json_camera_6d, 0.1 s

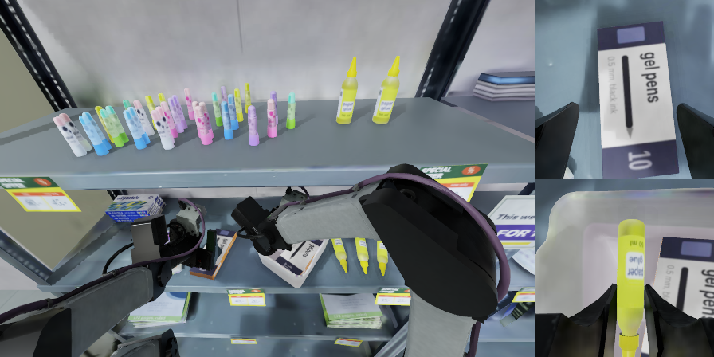R 57 164 618, 39 -3 92, 86 36 -35, 23. L -182 199 597, 34 -8 94, 93 17 -32, 86. Camera 557, -3 -82 -57
{"right": {"position": [0.057, 0.164, 0.618], "rotation": [0.321, -0.932, -0.169, 0.864, 0.361, -0.351], "gripper": 0.023}, "left": {"position": [-0.182, 0.199, 0.597], "rotation": [0.133, -0.982, -0.135, 0.932, 0.171, -0.319], "gripper": 0.086}}

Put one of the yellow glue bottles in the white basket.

{"right": {"position": [0.061, 0.178, 0.624], "rotation": [0.324, -0.936, -0.134, 0.866, 0.351, -0.356], "gripper": 0.012}, "left": {"position": [-0.182, 0.199, 0.597], "rotation": [0.134, -0.982, -0.136, 0.932, 0.171, -0.320], "gripper": 0.087}}
